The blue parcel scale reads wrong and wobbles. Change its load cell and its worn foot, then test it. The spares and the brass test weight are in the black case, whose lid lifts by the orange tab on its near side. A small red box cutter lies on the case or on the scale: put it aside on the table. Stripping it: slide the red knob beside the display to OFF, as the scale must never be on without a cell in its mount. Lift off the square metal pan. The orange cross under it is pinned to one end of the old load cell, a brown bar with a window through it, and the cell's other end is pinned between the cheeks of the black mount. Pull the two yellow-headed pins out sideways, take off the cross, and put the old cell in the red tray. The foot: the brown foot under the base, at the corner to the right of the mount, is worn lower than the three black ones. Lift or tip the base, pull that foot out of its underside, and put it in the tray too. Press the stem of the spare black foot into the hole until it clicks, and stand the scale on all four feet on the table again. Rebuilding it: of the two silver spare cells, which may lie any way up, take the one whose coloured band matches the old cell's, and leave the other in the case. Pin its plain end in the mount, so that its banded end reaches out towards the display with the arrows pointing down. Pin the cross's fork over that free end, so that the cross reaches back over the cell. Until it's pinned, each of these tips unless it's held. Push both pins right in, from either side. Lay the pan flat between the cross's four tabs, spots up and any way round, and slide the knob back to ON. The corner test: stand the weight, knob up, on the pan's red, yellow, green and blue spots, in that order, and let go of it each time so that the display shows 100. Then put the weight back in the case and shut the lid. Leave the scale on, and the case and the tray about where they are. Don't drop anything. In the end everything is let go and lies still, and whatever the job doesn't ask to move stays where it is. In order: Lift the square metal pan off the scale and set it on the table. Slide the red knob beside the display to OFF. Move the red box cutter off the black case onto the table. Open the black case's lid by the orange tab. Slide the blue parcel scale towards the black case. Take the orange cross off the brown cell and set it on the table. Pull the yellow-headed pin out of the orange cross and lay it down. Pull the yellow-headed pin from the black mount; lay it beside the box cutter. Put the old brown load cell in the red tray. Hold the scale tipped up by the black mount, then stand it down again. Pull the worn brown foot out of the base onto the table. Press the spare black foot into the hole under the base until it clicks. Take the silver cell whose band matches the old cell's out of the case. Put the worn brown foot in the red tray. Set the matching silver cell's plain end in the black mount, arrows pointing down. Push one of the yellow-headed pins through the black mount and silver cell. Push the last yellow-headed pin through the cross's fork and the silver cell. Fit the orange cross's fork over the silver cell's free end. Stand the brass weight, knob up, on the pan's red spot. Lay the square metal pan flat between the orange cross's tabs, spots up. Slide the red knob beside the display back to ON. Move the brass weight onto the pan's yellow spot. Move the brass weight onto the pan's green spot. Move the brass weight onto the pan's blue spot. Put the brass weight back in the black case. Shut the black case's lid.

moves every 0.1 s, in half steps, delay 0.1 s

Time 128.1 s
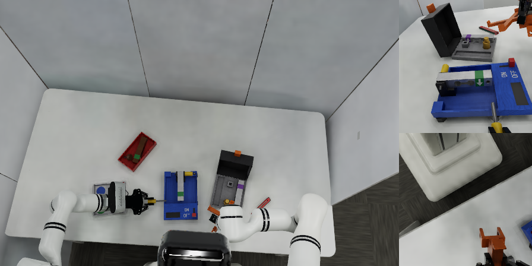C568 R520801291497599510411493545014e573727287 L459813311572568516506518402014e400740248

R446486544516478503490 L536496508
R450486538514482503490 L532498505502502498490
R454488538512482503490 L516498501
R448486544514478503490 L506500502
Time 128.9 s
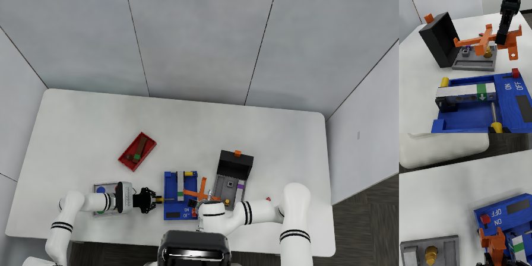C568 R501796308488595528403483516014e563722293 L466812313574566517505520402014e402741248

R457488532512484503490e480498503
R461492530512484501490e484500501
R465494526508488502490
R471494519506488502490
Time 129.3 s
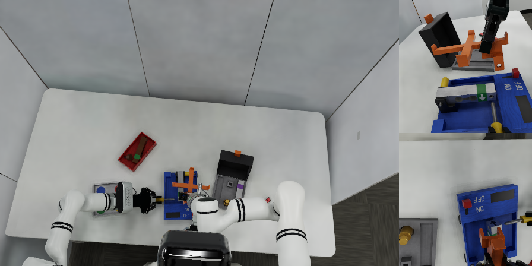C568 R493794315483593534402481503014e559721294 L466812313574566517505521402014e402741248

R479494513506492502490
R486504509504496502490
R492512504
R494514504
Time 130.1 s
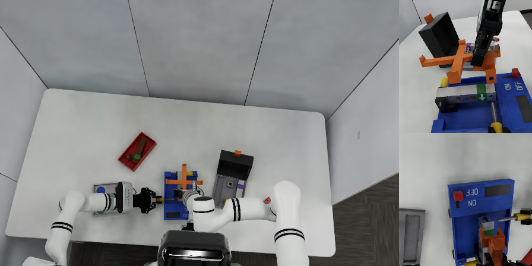C568 R488796319480591537402479497014e557722293 L466812313574566517505521402014e402741248

R496508500
R498504500
hold
hold
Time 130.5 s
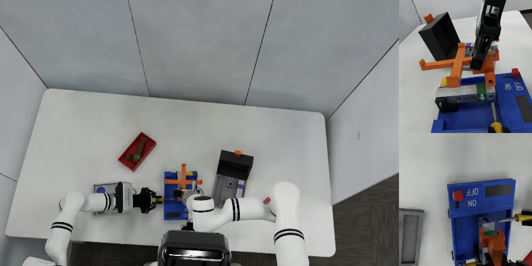C568 R488798319479591536402479496014e557722293 L466812313574566517505521402014e402741248

hold
R498504500502498502490
R498508502
R498508502
R498508502
R496510498
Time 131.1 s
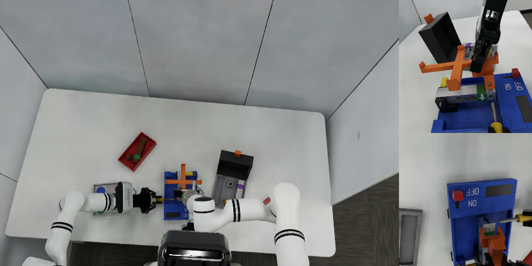C568 R487799320478590537402479495014e558723293 L466812313574566517505521402014e402741248

R494510498
R494508500
R496508500e494492504
R494510498499500488490e460482510
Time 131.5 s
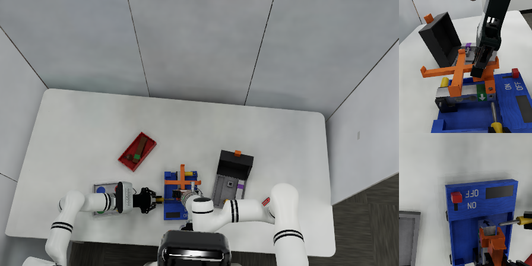C568 R486801319478590537402479495014e556724292 L466812313574566517505521402014e402741248

R492508502501500476490
R488504497501498486490
R490504494501498488490
R496508500501500482490
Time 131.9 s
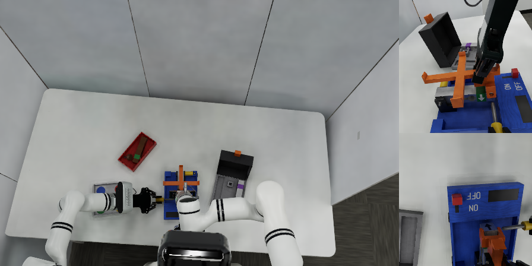C568 R486803320489592537401490496014e547721293 L466812313574566517505521402014e402741248

R490508496501498480490e436474499
R492508494502498490490e460476502
R492504496
R498504500
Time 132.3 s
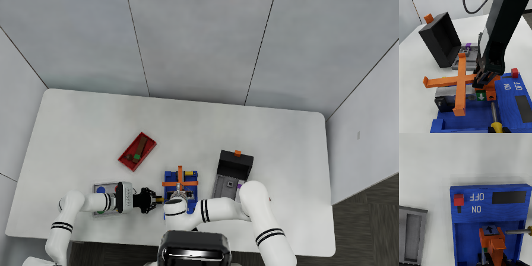C568 R485805319498592538400500495014e538718293 L466812313574566517505521402014e402741248

R498504500
hold
Re496486504
Re496486504
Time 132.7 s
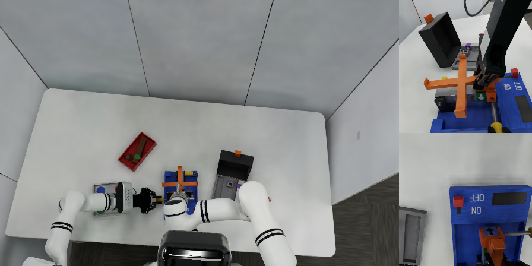C568 R485806319498592538400500495014e538718293 L466812313574566517505521402014e402741248

hold
hold
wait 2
R500500502500502500490 L502500504
R500498504 L502500506500502500490
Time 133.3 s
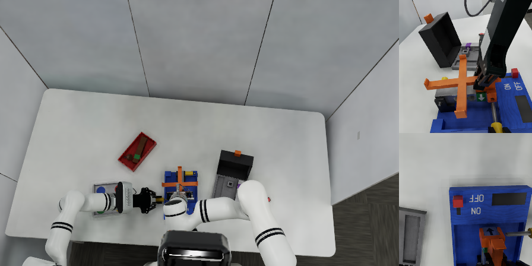C568 R485806319498592538400500495014e537717293 L466812313574566517505521402014e402741248

L506500504
L508498502
Re492480506 L510500500
Re490476506 L510500502
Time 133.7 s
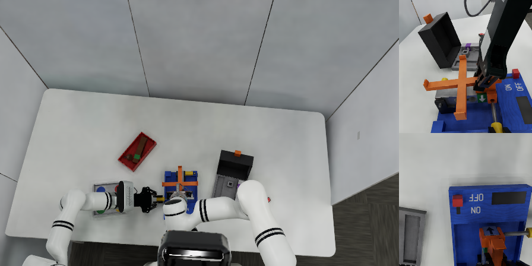C568 R485806319498592538400500496014e537716294 L467812313574566517504520402014e403741249

L512498501
L514498501
L518500501500500500507
L518500501
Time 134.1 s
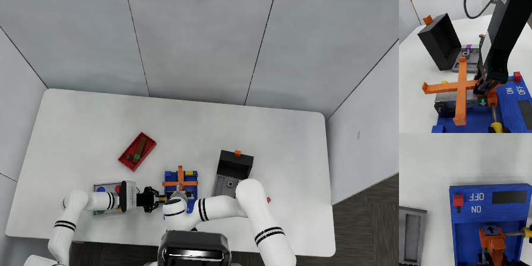C568 R485806320498592538400500496014e536714294 L469812313574566517504520402014e404742249

Re490480504 L518500501
Re490478504 L520500501
R496498500 L524498501
R496500498 L522498501
